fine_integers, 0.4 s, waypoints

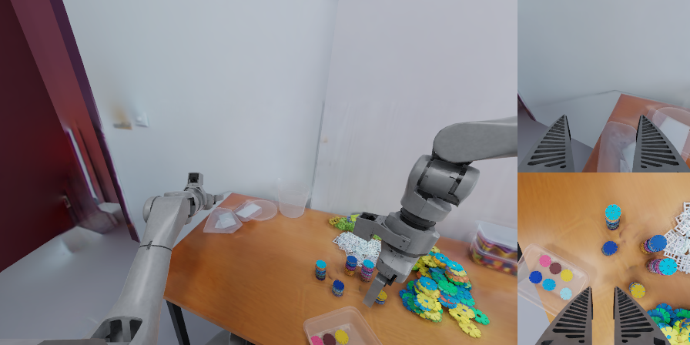R 97 -261 82, 3 11 -99, 69 -72 -6, 37. L 508 233 117, 88 1 -47, 1 -100 -1, 119. Base. Camera -240 25 584, 90 -1 -43, -1 -100 0
9652,-26051,8183,-28318,-11366,-1032,3701,50843,23297,11675,-26827,-58,-16168,11873,0,0,0

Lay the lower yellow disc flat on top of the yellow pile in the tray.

11988,-29309,8093,-30696,-5381,-204,3756,50849,23297,11657,-26824,-59,-16172,11874,-6,-4,-5
